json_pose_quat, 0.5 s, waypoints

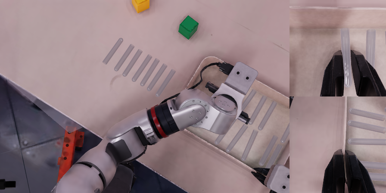R 246 -128 43, 6 76 -65, 99 4 13, 4. L 381 -13 17, 58 -10 -81, -5 -99 9, 11. Camera 70 41 922, 22 13 -97, 49 -87 0
{"right": {"position": [0.246, -0.128, 0.043], "rotation": [0.259, -0.611, -0.671, -0.331], "gripper": 0.004}, "left": {"position": [0.381, -0.013, 0.017], "rotation": [0.050, 0.951, -0.009, 0.304], "gripper": 0.011}}

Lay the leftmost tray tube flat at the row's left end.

{"right": {"gripper": 0.000}, "left": {"position": [0.376, -0.014, 0.052], "rotation": [0.054, 0.952, -0.017, 0.300], "gripper": 0.000}}
